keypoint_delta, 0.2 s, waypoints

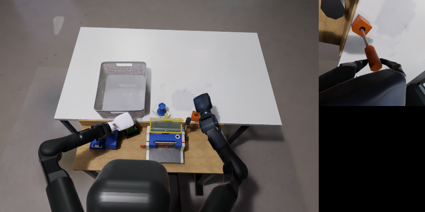R 237 963 531, 19 91 37, -41 -26 87, 24, tips -18 99 164, -19 141 179, -22 93 113, -40 97 114, -58 100 109. L -142 1105 473, 4 93 37, 92 -18 34, 22, tips -11 112 155, -12 159 164, 3 107 105, 22 112 108, 41 115 108. Camera 1141, 2 88 48, 100 -2 0

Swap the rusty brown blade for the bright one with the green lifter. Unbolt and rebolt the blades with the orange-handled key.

R499509500491494520511506478t500500500i500499500 L500508500480503493521496508i500500500
